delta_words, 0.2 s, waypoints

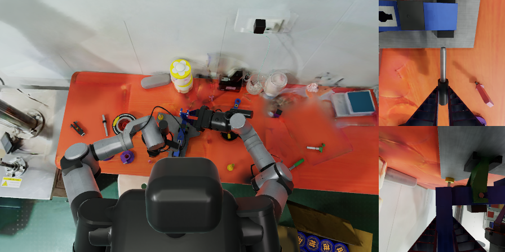R -21 1140 418, -82 49 31, -24 20 -95, 20. L -153 1200 277, 1 100 -1, -24 -1 -97, 15. Camera 1244, 0 95 31, 100 0 0

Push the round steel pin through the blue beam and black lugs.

R right 0 close 20 L right 6 down 1 tipaway 0 close 15
